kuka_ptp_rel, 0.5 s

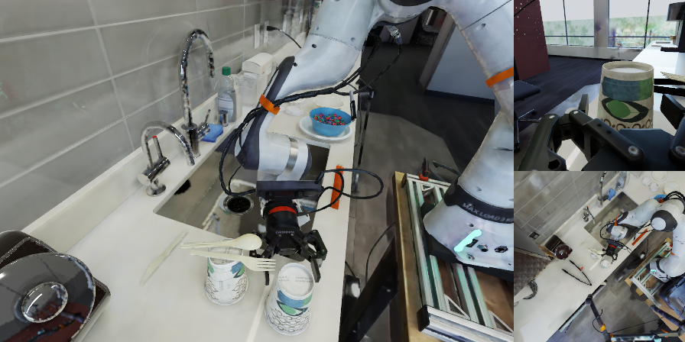R joints -15 48 24 -124 62 102 17, 333 319 75, -45 89 -1, 89 45 -2, 88. Camera 326 568 500, 27 -75 -61, -93 -38 5

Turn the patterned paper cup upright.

PTP_REL {A1 1.38, A2 -0.07, A3 0.92, A4 -0.74, A5 2.00, A6 1.37, A7 -0.58}
GRIP(73.1)
